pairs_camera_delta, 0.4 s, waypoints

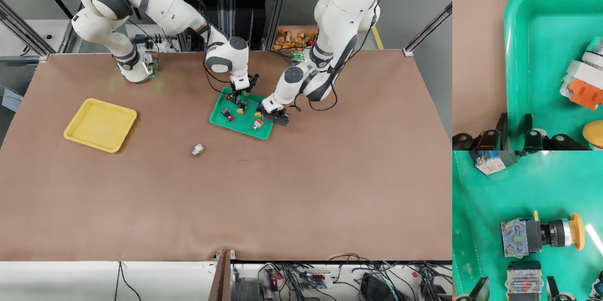R 60 -296 1057, 3 35 94, -49 82 -29, 55. L 253 -165 1023, 1 34 94, -94 -33 13, 16. Camera 939, -2 -34 -94

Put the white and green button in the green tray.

R: position x=-36 y=+7 z=-87 rotation rx=+0.3 ry=-6.8 rz=-15.8 grip=+5 | L: position x=+3 y=-5 z=+3 rotation rx=+0.2 ry=+0.2 rz=+0.2 grip=-15
